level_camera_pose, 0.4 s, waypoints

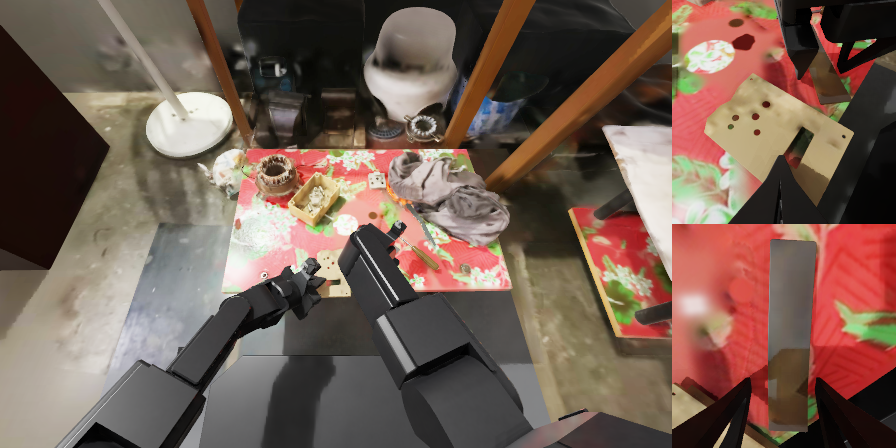R 86 677 265, 8 99 9, 74 0 -68, 50. L -31 669 232, 65 58 49, 60 1 -80, 0. Base. Camera 690, 0 87 50, 100 0 0
R522669316508599509574500432050 L492667308565558549560501420000 B500500500

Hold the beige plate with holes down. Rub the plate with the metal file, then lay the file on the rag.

R521669316507599509574501433000
